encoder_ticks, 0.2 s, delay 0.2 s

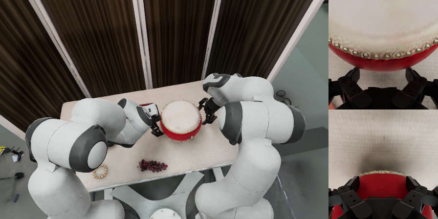R joints -20 18 8 -127 34 127 -1, 500 -265 108, -8 51 -85, -99 -16 0, 85. L joints 5 15 -33 -138 -58 161 63, 462 -28 106, 8 -50 -86, -99 -17 0, 85. Camera -84 -26 1106, 55 -3 -83, -9 -100 -2
1820,2247,2138,604,2432,3489,2034,85,2106,2218,1670,474,1387,3877,2766,85

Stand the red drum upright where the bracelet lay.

1825,2309,2145,609,2455,3539,2003,85,2106,2312,1654,505,1328,3941,2852,85
